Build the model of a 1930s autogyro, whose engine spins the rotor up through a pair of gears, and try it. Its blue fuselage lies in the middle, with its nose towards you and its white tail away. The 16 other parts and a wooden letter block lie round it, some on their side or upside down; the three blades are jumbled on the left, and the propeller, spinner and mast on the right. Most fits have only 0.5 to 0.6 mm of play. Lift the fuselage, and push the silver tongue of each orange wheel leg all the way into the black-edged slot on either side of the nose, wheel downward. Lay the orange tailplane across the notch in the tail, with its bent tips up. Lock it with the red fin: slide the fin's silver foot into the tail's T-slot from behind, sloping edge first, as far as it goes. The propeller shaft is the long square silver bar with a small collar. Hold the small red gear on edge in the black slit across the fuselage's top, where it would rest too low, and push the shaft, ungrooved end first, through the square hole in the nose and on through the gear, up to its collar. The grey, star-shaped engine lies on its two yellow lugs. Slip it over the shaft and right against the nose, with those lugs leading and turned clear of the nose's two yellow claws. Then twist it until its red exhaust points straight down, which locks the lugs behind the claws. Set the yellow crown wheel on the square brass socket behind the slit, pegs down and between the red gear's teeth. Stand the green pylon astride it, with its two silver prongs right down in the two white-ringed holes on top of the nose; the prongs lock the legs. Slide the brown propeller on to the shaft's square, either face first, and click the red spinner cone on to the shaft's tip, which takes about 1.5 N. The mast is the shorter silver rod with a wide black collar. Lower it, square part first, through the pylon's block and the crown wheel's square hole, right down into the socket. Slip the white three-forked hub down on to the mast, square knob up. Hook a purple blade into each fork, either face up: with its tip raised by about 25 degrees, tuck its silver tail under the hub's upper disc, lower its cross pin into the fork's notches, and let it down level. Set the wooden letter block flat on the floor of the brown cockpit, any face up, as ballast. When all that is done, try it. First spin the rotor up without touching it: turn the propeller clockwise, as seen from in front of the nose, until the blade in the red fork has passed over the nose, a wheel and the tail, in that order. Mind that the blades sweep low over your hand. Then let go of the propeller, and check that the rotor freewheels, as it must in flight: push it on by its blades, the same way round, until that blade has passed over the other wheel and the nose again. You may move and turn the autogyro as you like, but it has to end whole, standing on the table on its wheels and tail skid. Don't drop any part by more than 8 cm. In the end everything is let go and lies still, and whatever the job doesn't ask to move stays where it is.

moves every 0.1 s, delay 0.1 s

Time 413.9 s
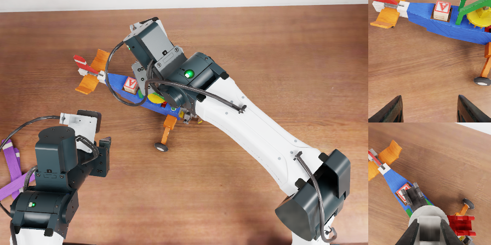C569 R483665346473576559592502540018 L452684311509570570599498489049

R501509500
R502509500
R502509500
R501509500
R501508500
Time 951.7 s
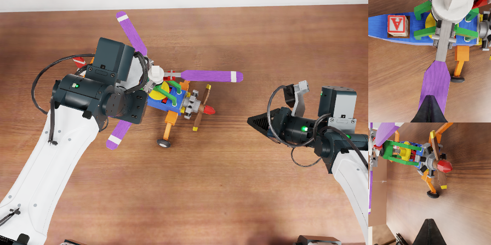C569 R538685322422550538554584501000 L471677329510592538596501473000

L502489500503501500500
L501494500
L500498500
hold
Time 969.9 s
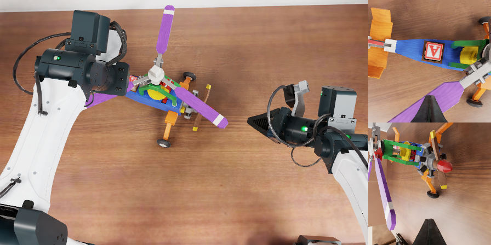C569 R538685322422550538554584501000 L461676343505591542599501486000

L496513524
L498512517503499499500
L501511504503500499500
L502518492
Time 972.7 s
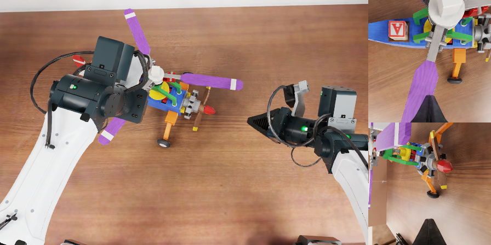C569 R538685322422550538554584501000 L472674329511590541596501472000

hold
hold
hold
hold
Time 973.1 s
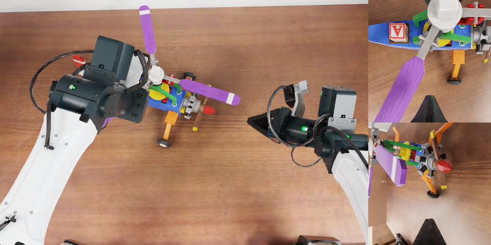C569 R538685322422550538554584501000 L472674329511590541596501472000

hold
hold
hold
hold
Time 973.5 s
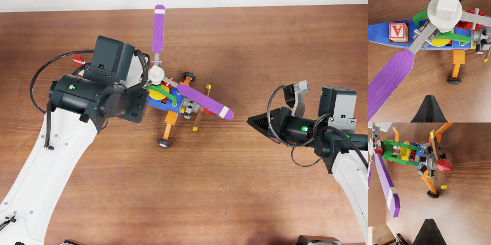C569 R538685322422550538554584501000 L472674329511590541596501472000

hold
hold
hold
hold
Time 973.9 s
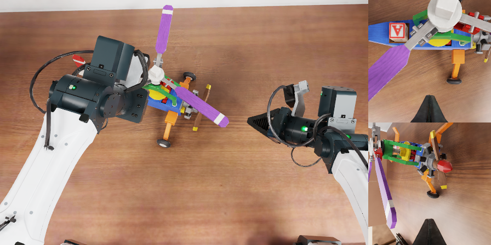C569 R538685322422550538554584501000 L472674329511590541596501472000

hold
L492490510500497500500
L483480520500494500500
L479487529501492500500
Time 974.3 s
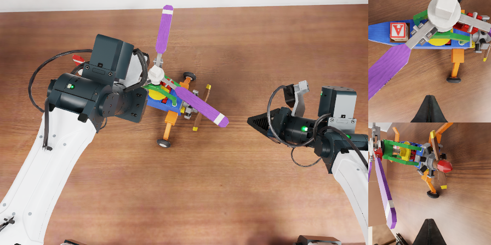C569 R538685322422550538554584501000 L472671329511590542596501472000

L478506528498492500500
L481519522496493501500
L485518519496495501500
L489515517498496500500
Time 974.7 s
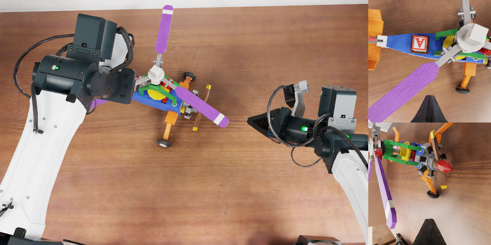C569 R538685322422550538554584501000 L465669337508590543598501481000

L491515515499497500500
L492516512498497500500
L492519510497497501500
L492521509497497501500
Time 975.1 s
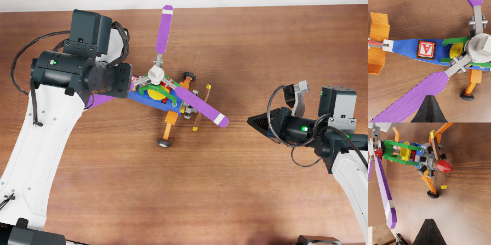C569 R538685322422550538554584501000 L463669340507589545599501483000

L492522509497497501500
L491524507496497501500
L492525504494497501500
L493525502494498501500
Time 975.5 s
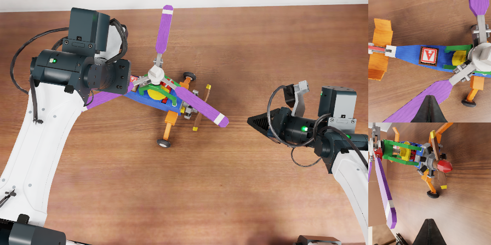C569 R538685322422550538554584501000 L463669342507588547599501484000

L494524501494498501500
L494523500494498501500
L494523500494498501500
L494523501494498501500
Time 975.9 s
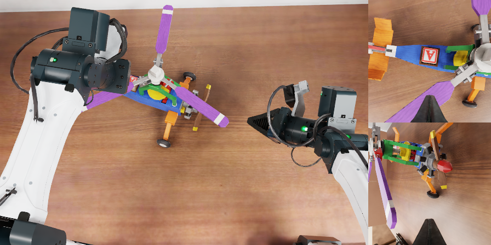C569 R538685322422550538554584501000 L462671342506589546599501485000

L496519501495499501500
L498511500
L499503500
hold
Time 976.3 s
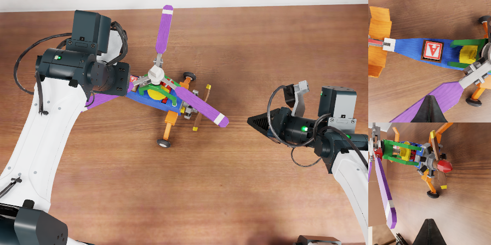C569 R538685322422550538554584501000 L461675342505591542599501486000

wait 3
L498503512501499500500
L495506524500498500500
L496514521
L499516515
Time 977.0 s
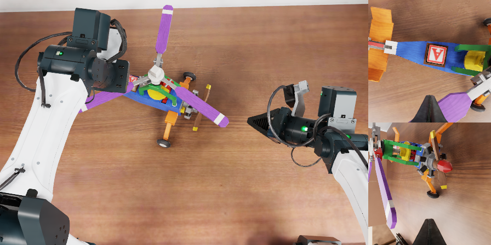C569 R538685322422550538554584501000 L460680347504592540599501488000

L502513502503500500500
L501519491
L504512479500502500500
L507497472502503499500
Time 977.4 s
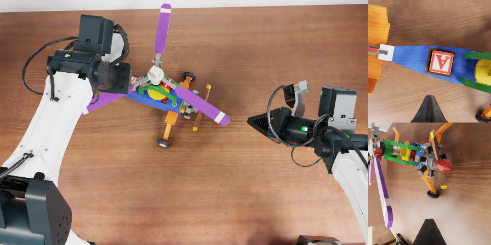C569 R538685322422550538554584501000 L459689346504592539599501488000

L512487469503505499500
L519483469505507499500
L522487472504508499500
L521491475503508499500
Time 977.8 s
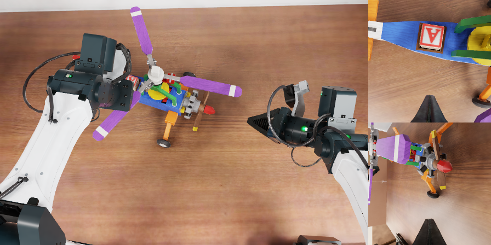C569 R538685322422550538554584501000 L462688338506591540599501484000

L519492482502507499500
L518492485502507500500
L518491487502506500500
L517491486502506500500
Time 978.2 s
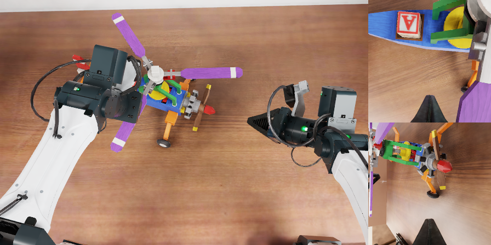C569 R538685322422550538554584501000 L468687332509591540597501477000

L514481488502505499500
L510472490502504499500
L507461495503503499500
L508448502506502498500
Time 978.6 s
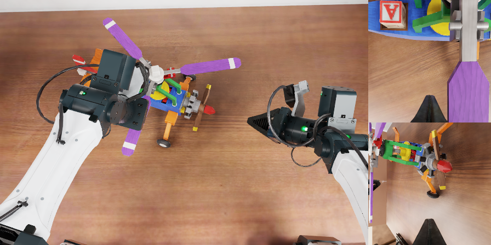C569 R538685322422550538554584501000 L470686328509593536596501473000

L507456504507502498500
L506470503506502498500
L505482500504501499500
L505484499504501499500
